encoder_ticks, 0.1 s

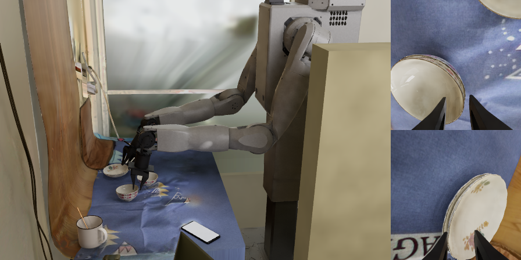R joints -27 -4 25 60 75 6 45, 742 -22 40, 54 29 -79, 72 32 61, 27. L joints 24 9 -11 -68 -81 6 78, 688 239 54, 22 6 -97, -98 2 -22, 25. Torso joints -241. Base. Camera 644 1881 892, -11 -93 -34, -99 12 0
1746,2005,2331,2727,2902,2118,2563,27,2326,2156,1919,1279,1125,2119,2935,25,-241,0,0,2048

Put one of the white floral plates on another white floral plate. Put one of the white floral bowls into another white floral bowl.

1752,2001,2329,2746,2901,2116,2577,28,2326,2156,1919,1275,1125,2120,2943,26,-241,0,0,2048
